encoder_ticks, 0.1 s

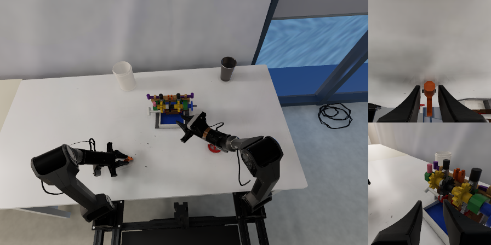R joints 28 102 -35 -31 -55 13, 347 -30 162, 63 75 -19, 77 -64 3, 29. L joints 26 103 -30 -60 51 -26, 228 248 20, 16 -64 -75, 97 24 0, 26. Camera -124 -39 979, 49 0 -87, -5 -100 -3
2370,3203,1655,1699,1425,2199,29,2343,3221,1710,1368,2634,1753,26

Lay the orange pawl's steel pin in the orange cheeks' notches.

2370,3203,1655,1699,1425,2199,30,2343,3221,1710,1368,2634,1753,0
